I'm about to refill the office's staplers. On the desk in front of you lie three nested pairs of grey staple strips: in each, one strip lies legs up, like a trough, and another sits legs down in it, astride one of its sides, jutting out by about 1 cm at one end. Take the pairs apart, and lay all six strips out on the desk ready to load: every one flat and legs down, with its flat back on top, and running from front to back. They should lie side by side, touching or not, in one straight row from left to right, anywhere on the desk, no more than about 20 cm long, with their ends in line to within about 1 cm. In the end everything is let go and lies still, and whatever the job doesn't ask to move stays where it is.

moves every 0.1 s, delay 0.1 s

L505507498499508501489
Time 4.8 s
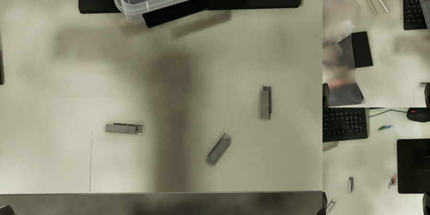C572 R571597321503587549600499496098 L433601323501589545600500499098

L510513496498516502489
R495506497498504501489 L518521493497523504483
R490512493496507502489 L524523491499527504488
R482521488495510502483 L528522490500528504482
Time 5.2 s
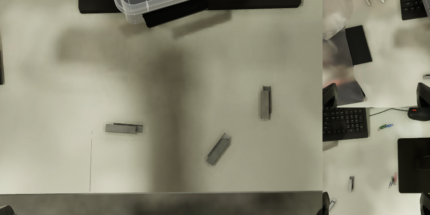C572 R570599321503588548600500495090 L435608321504592539599501487079

R479523483496512501488 L528521490501527503487
R484514484500512501494 L522514493502522502494
R486513485501513500487 L521513494502520502488
R484517485501513500487 L521513494502520502488
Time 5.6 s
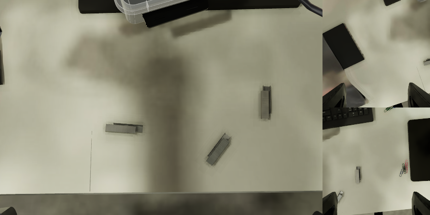C572 R563608316504591540599501489073 L442616318510593535594503465061

R481521483499512501494 L522514493501520502494
R481522483499513501488 L521515493501520502488
R481522484500514501488 L522515494501521502488
R481522485501514501494 L521515493501521502494
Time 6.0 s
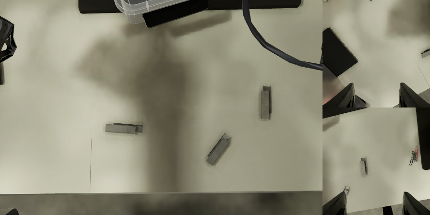C572 R555617311506593535598500482055 L447622315513594530586504449044

R482522485501515501488 L521515493501521501500
R481522485501515501488 L521516492501521501500
R482521486501515501494 L521515493501520501500
R481522486501515502500 L522516493501520501500
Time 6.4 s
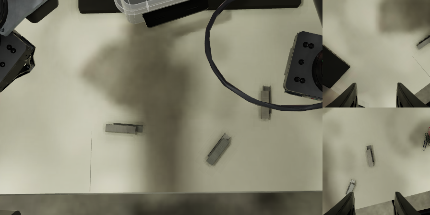C572 R546626305509595530597499474041 L453629313516596525575505434041

R480523486501515502500 L522516493501520501500
R480522486501515502500 L521516492501520501500
R480523487501515502500 L520516492500520501500
R479525487500515502500 L520517492500520501500
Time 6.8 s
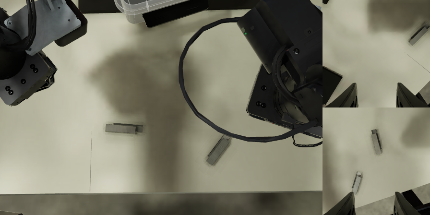C572 R538635299510596526594499466041 L458635310518596520562505421041

R480526488499514501500 L520517493500520501500
R479527487499514501500 L520519493499520501500
R478528487499514501500 L520521493499520501500
R479528487499514501500 L520521492498520501500
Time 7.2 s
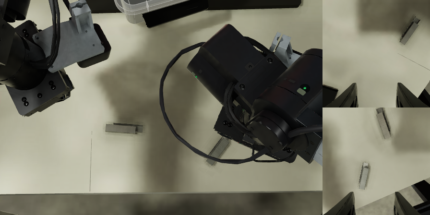C572 R531644294512597522590499457041 L464641308519597515546505411041

R479529487498515502500 L521524491498522502500
R479530485497516503500 L523527491498524502500
R485522489497513502500 L518521492498519502500
R490517491497512502500 L516520491498519502500
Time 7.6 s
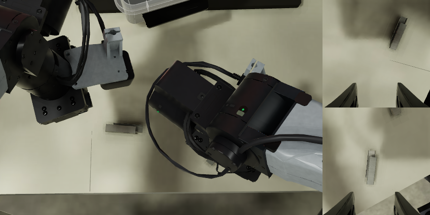C572 R524654289513597518585498448041 L470649306519598508527503404041

R491514494497511503500 L517520493499519501500
R492513494497510502500 L515521493498518502500
R495513495498507501500 L512520493497519502500
R497512497499504501500 L510516495498519502500
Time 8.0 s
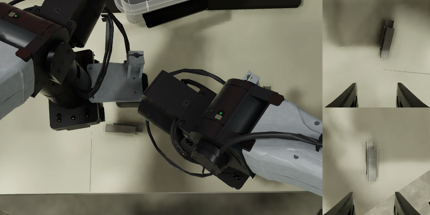C572 R521659287513598513579498439041 L474655304517598502511501401041

R499510498 L509514496499519501500
R499507499 L507510497500514501500
R499505500 L504509498500510500500
R499505500 L503509498500506500500
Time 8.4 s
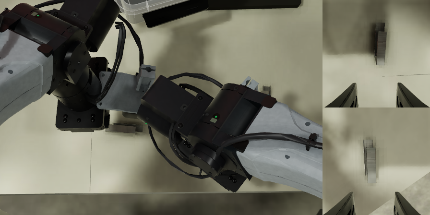C572 R521662287513598512578498437041 L476659303516599498497499400041

R499506500 L502510498500505500500
R500505500 L502509498500504500500
R500504500 L502509498500503500500
R499502500 L502509498500503500500
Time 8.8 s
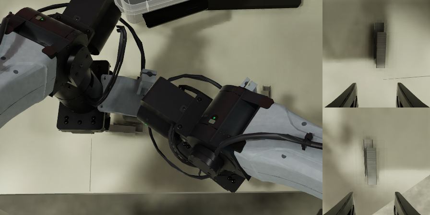C572 R521663287513598512578498437041 L476662303516599498495499400041

L502507498500503500500
L502505498500503500500
L503503499500503500500
L503502499500503499500
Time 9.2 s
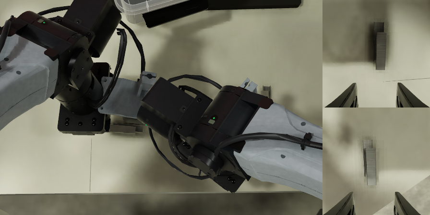C572 R521663287513598512578498437041 L476663303516599498495499400041

L503502499500503499500
L503502499500503499500
L502502498
L502501498
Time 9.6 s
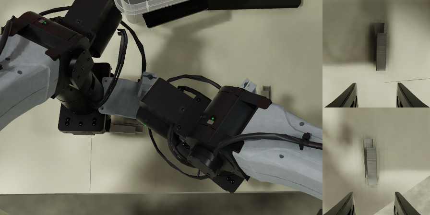C572 R521663287513598512578498437041 L476664303516599498493499400041

hold
hold
hold
hold
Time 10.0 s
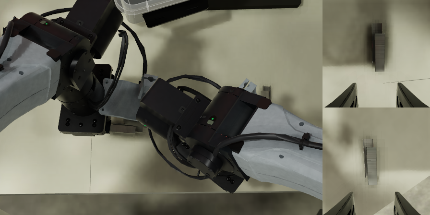C572 R521663287513598512578498437041 L476664302515599497492499400041

R498504499 L501505499
R495509497500499500500 L500509497
R496513496 L499513496
R498514496500499499500 L499514496500499501500
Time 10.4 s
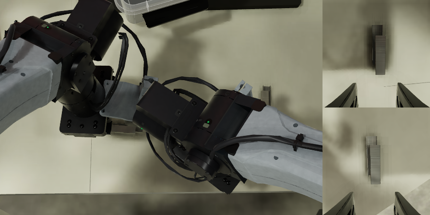C572 R519665287512598513578499438041 L477666302516599498492499400041

R500514497 L499514497
R501513498 L499512498
R502511499 L498510499
R502507500 L498507500
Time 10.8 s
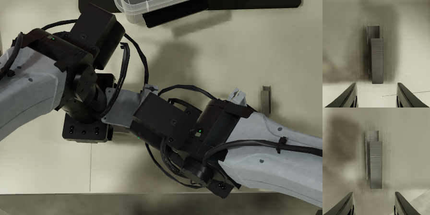C572 R518670286512598513579499439041 L477670301517599498491499400041

R502506500 L498507499
R502507500 L498508500
R502507500 L498507500
R502506500 L498506499
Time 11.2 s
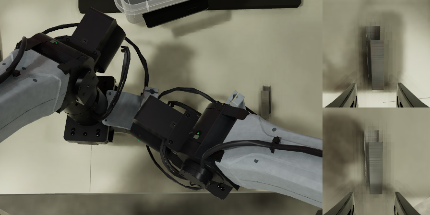C572 R518672286512598513579499438041 L477673301517599498491499400041

R502505500 L498505500
R502503500 L498503500
R502502500 L498502500
hold
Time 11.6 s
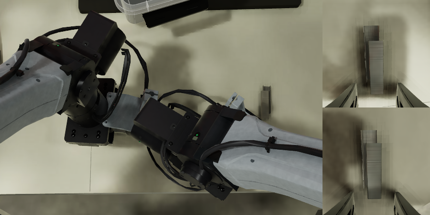C572 R519674286512598513579498438041 L477674301516599498491499400041

hold
hold
hold
hold
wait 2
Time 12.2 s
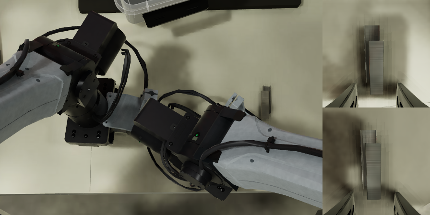C572 R519674285512598513579498438041 L477674301516599498492499400041

R501500501500500500468
R501500501500500499468
R501500500500500499486
hold
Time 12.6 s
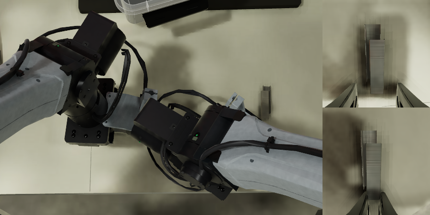C572 R519674286512598513579498438013 L477674301516599498493499400041

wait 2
R497494502502500503505
R494488504504500506500
R492482506506500509500
R490477507507500511500
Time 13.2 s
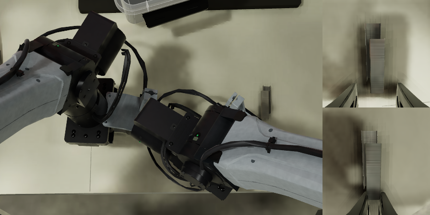C572 R518673286511598514579500438013 L477674301516599498493499400041

R497473513505492507500
R505471518502485502500
R513475528500478499500
R513478536500473500500
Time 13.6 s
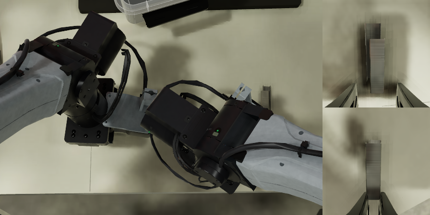C572 R520668289507598517582504443013 L477674301516599498493499400041

R515485538500470500500
R516490538500468500500
R508491527500474501500
R504497526500474501500
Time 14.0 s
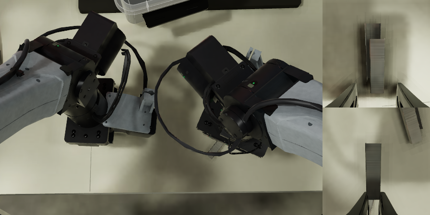C572 R529666300508598516592499460013 L477674301516599498493499400041

R502501526500476502500
R504502527500478502500
R500498519501483503500
R496499516501481503500
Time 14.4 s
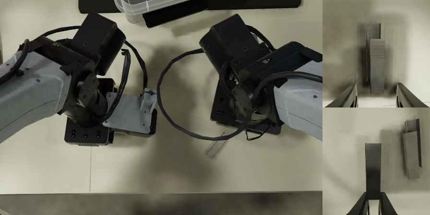C572 R533668306507599515597497478013 L477674301516599498493499400041

R494502514501480503500
R495504512500481502500
R495504508500487502500
R495504505501491503500
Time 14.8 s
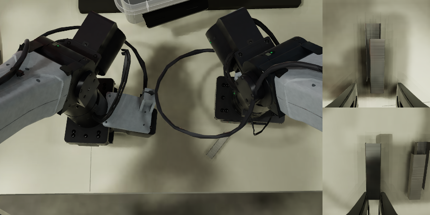C572 R533671309505599515600496494013 L477674301516599498493499400041

R495505504501495503500
R497505500500497503500
R498506499499498503507
R498506499499498503500
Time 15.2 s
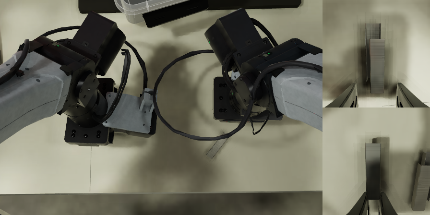C572 R532672310504599517600496498013 L477674301516599498493499400041

R498505500499498503500
R498504499499499503500
R497502499499499503500
R497501499499499503500
